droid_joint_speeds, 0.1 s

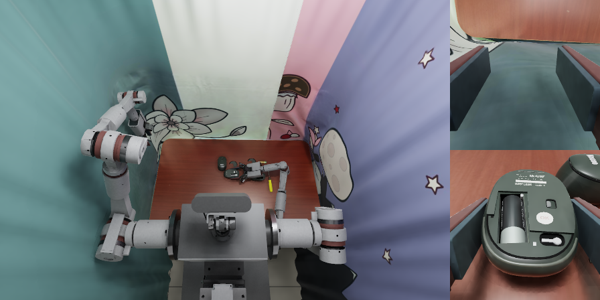R joints 108 -99 -73 -71 52 101 -98, 408 -44 22, 0 91 -41, 100 0 0, 57. L joints -75 106 -91 107 -17 57 93, 463 375 369, 2 1 -100, -100 -2 -2, 49. Camera -102 -19 1346, 46 1 -89, 0 -100 -1

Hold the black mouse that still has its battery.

[0.00, 0.00, 0.00, 0.00, 0.00, 0.00, 0.00, 0.79, 0.00, 0.00, 0.00, 0.00, 0.00, 0.00, 0.00, 0.36]
